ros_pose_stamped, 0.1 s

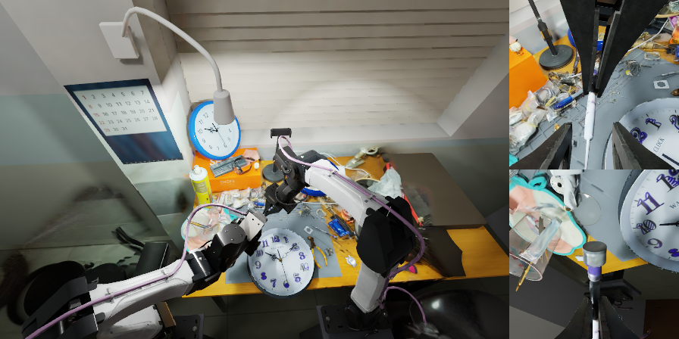R 287 -35 184, -16 54 -83, -71 -65 -29, 4. L 251 0 181, 72 -57 -40, -66 -73 -17, 27. Camera -66 27 822, 65 -4 -76, -6 -100 0
right_pose: {position: {x: 0.2871, y: -0.0349, z: 0.1839}, orientation: {x: -0.889, y: 0.349, z: 0.182, w: 0.232}}
right_gripper: {position: 0.0036}
left_pose: {position: {x: 0.2513, y: 0.0004, z: 0.1814}, orientation: {x: 0.762, y: -0.343, z: 0.533, w: 0.131}}
left_gripper: {position: 0.0271}

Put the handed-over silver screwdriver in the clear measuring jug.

right_pose: {position: {x: 0.2871, y: -0.0349, z: 0.1837}, orientation: {x: -0.889, y: 0.349, z: 0.183, w: 0.232}}
right_gripper: {position: 0.0000}
left_pose: {position: {x: 0.2558, y: -0.0036, z: 0.1935}, orientation: {x: 0.755, y: -0.339, z: 0.542, w: 0.142}}
left_gripper: {position: 0.0281}
